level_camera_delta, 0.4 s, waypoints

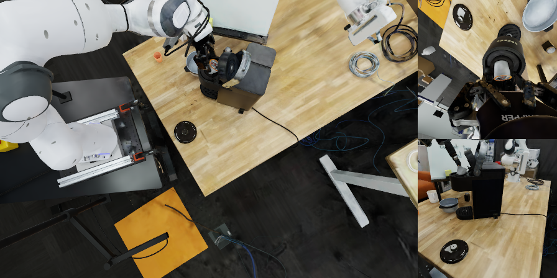R 9 806 356, 34 87 -36, 27 27 92, 72. Camera 1126, 0 100 7, 100 0 0

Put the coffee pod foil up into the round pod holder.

R514517499501500496501
